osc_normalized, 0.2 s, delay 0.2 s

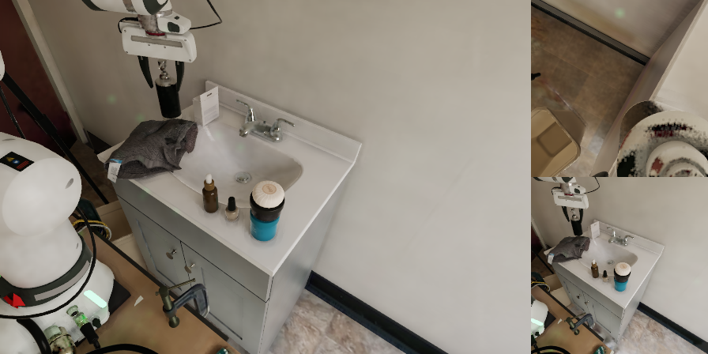R 518 273 129, -3 2 -100, 46 -89 -3, 79. Camera -31 -419 548, 63 35 -69, 54 -84 7

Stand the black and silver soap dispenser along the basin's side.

[-0.005, -0.002, 0.000, 0.000, 0.000, 0.000, -1.00]
